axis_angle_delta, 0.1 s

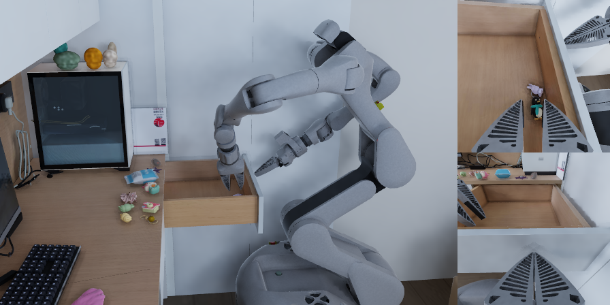R 221 -243 -54, 82 0 -57, -1 -100 -1, 0. L 341 -80 -39, -17 -45 -88, -98 13 13, 37. Camera 561 1720 768, -10 -93 -34, -99 11 0

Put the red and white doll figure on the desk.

right position: 0.0 0.0 0.0
left position: -0.6 0.2 -0.2; rotation: -0.96 0.24 0.14 0.2; gripper: 3.9
